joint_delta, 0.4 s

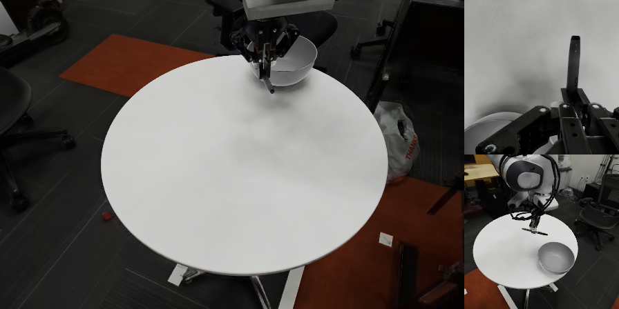R joints -13 34 3 -101 3 132 42, 641 -100 115, -5 9 -100, 82 57 1, 11. Camera 484 402 492, 27 -57 -78, -92 -39 -3

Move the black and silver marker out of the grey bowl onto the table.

R567487490423468586593489
